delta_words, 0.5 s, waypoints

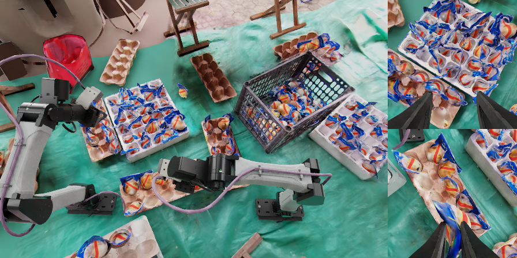R -46 719 196, -50 84 21, 20 -12 97, 15. L -344 674 425, 31 80 51, 85 0 -52, 46. Camera 966, 2 88 47, 100 -2 0

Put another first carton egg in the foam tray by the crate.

R right 187 up 72 away 83 tipnear 2 cw 25 tipleft 1 close 6 L tipaway 0 open 1
